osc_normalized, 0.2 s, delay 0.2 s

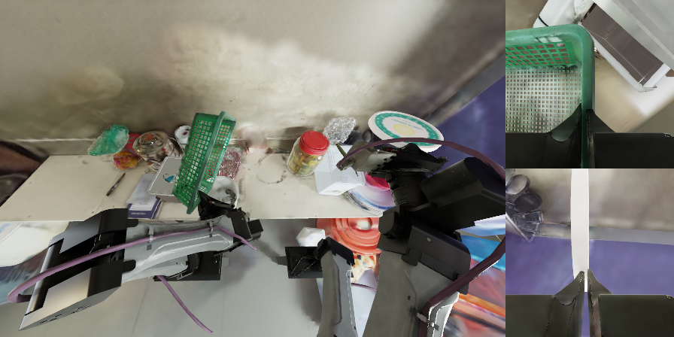R 228 -376 365, 94 -34 -7, 8 0 100, 2. L 194 182 170, 85 46 -27, -52 60 -61, 2. Camera 0 14 626, 55 -1 -84, -2 -100 1

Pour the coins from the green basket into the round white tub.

[0.000, 0.000, 0.000, 0.000, 0.000, 0.000, 1.00, -0.001, 0.001, -0.002, 0.000, 0.000, 0.000, 1.00]
